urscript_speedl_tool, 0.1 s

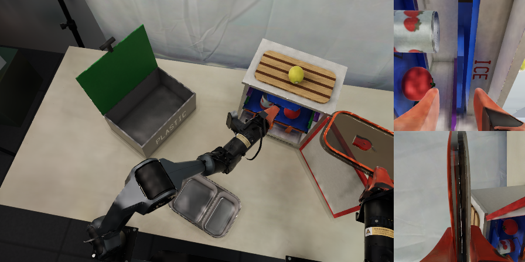R 395 596 173, 34 22 92, -7 98 -21, 14. L 232 761 419, 72 -2 69, -1 -100 -1, 31. Camera 970, 0 90 43, 100 0 0

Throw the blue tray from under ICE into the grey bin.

speedl(in_tool([0.000, 0.000, 0.000, 0.00, 0.00, 0.00]), a=5) # right
rq_move(255) # right
speedl(in_tool([-0.016, 0.001, 0.026, 0.00, 0.00, 0.00]), a=5) # left
rq_move(173) # left
